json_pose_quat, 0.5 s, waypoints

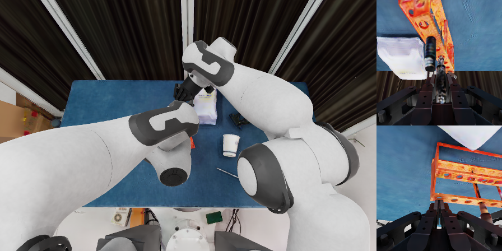R 590 100 110, -39 55 -74, -82 -57 1, 1. L 500 73 147, 75 6 -66, -8 100 0, 15. Camera 183 15 879, 38 3 -92, 8 -100 0
{"right": {"position": [0.590, 0.100, 0.110], "rotation": [0.165, -0.825, 0.434, 0.323], "gripper": 0.001}, "left": {"position": [0.500, 0.073, 0.147], "rotation": [0.411, -0.038, 0.911, 0.016], "gripper": 0.015}}

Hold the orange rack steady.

{"right": {"position": [0.592, 0.100, 0.102], "rotation": [0.167, -0.825, 0.437, 0.319], "gripper": 0.000}, "left": {"position": [0.500, 0.073, 0.133], "rotation": [0.410, -0.037, 0.911, 0.015], "gripper": 0.000}}
